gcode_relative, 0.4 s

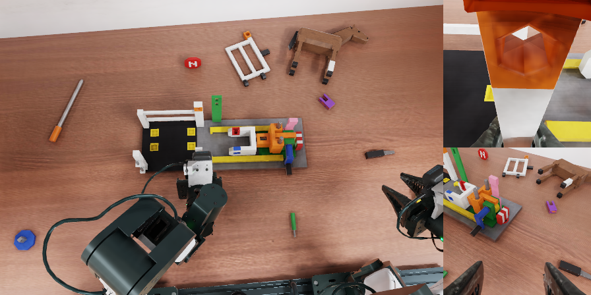R 189 -302 218, 79 41 -45, 46 -89 1, 43. L 316 81 54, 91 -5 -40, -4 -100 1, 16. Camera 49 61 910, 33 -4 -94, -8 -100 1

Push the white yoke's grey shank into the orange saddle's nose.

T1 G91 G1 X0.0 Y0.0 Z0.0 A0.0 B0.0 C0.0 S42.4
T2 G91 G1 X-0.2 Y-0.6 Z0.0 A0.0 B0.0 C0.0 S0.0
